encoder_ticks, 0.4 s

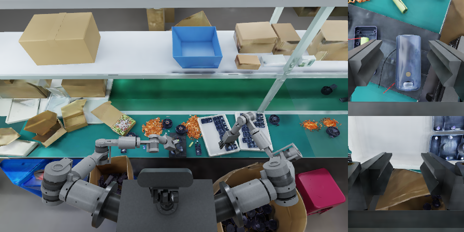R joints 127 -55 -111 -75 56 100 15, 431 -394 93, -6 11 -99, 22 -97 -12, 36. L joints 37 90 -11 -69 -42 50 -17, 435 -51 81, 19 -45 -87, -95 -31 -4, 56. Camera -162 -30 1439, 54 1 -84, 0 -100 -1
3498,1423,790,1192,2690,3182,2222,36,2465,3069,1918,1260,1566,2619,1855,56

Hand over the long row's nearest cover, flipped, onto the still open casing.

3524,1440,752,1172,2648,3188,2226,36,2462,3070,1918,1261,1564,2621,1855,58
